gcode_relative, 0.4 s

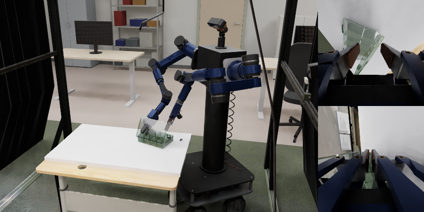R 455 -78 39, 72 61 -34, -22 -27 -94, 5. L 358 118 135, 35 -21 -91, 50 87 0, 46. Camera 980 1676 882, -32 -88 -34, -94 34 0

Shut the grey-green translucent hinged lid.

T1 G91 G1 X0.0 Y0.0 Z0.0 A0.0 B0.0 C0.0 S0.0
T2 G91 G1 X-12.3 Y0.0 Z-16.4 A0.0 B0.0 C0.0 S46.4
